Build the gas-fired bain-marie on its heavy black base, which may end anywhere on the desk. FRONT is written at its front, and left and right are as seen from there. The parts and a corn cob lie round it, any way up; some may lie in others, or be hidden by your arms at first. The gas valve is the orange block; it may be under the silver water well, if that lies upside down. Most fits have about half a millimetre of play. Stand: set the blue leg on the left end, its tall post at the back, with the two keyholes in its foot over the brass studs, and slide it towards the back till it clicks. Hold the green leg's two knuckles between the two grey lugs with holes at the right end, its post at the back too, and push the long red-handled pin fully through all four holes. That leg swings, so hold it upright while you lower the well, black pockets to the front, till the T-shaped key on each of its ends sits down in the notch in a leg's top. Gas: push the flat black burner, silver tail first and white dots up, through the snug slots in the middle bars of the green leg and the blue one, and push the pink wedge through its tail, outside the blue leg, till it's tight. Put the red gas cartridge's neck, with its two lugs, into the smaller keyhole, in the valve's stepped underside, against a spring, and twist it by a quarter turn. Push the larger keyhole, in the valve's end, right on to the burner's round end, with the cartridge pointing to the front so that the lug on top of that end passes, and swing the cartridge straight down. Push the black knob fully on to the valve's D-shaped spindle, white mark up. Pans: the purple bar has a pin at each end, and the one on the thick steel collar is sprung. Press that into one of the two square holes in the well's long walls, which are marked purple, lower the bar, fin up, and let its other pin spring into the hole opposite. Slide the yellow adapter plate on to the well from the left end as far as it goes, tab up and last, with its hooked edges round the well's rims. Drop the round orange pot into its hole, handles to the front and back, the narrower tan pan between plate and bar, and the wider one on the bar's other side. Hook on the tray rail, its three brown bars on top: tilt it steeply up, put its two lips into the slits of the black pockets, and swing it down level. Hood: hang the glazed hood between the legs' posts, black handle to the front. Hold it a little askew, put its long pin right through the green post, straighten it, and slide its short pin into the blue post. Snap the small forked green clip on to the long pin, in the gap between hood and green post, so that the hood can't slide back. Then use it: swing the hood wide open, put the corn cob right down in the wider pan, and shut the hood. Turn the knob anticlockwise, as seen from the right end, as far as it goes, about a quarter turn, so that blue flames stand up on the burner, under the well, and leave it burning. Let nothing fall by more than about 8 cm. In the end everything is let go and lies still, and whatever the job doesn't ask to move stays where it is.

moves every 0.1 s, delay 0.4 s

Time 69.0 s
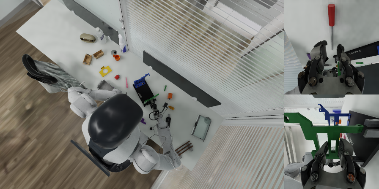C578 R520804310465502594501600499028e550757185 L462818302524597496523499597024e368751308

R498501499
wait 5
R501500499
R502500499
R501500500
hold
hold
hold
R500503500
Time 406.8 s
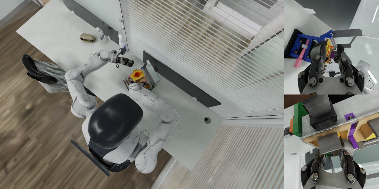C578 R506790336532587537471472592029e538699265 L480776387595530491530405499024e374731334

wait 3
R501497498
R502494496
R502483496
R502474497
R501463497
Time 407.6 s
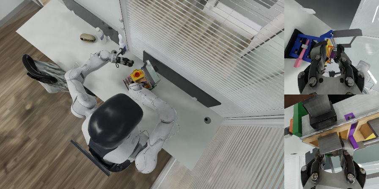C578 R506790336532587537471472592029e538699264 L480776387595530491530405499024e374731334

R500455497
R501470499
R502488501
R501499499
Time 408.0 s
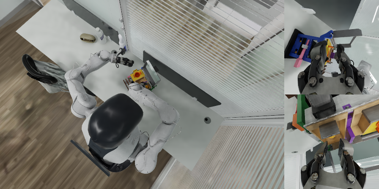C578 R506781334532588536471473592029e540694263 L480776387595530491530405499024e374731334

hold
hold
hold
hold
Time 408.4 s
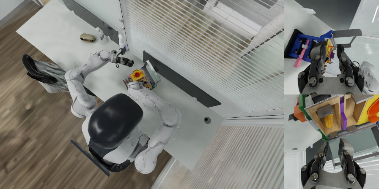C578 R506774334532587537471472591029e542689261 L480776387595530491530405499024e374731334

R501494503501505507495
R501489507502510514495
R501482512504515521500
R500480514505517523500
R501483513504513518500
R500488509503509513500
R500484510503512517500
R500478513504517522500
